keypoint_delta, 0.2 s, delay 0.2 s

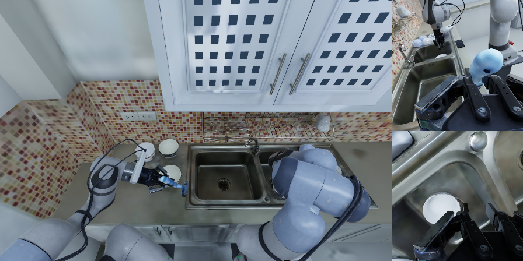R 505 1014 494, -9 99 14, -82 -15 55, 37. L -137 742 367, 93 36 -9, -16 16 -97, 25. Camera 1077, -2 72 69, 100 2 0

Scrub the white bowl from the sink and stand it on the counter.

R554531508508499475512505496 L500500500504496524496504475
